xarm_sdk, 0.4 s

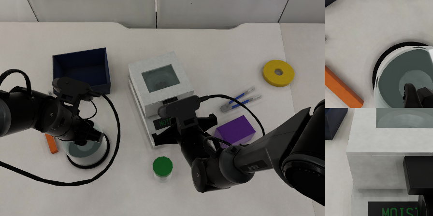R 337 -16 82, 79 30 -53, 36 -93 1, 0. L 284 194 90, 25 -9 -96, -32 -95 1, 32. Camera 3 7 713, 49 1 -87, 1 -100 0
right.set_servo_cartesian([336.9, -15.6, 81.9, 178.9, -58.0, 22.1])
right.set_gripper_position(0)
left.set_servo_cartesian([283.6, 194.3, 90.1, 179.7, -15.6, -18.8])
left.set_gripper_position(273)

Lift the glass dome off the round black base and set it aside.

right.set_servo_cartesian([367.2, -1.9, 144.9, 179.4, -62.9, 21.6])
left.set_servo_cartesian([279.5, 197.0, 87.2, 179.9, -14.9, -19.2])
left.set_gripper_position(215)
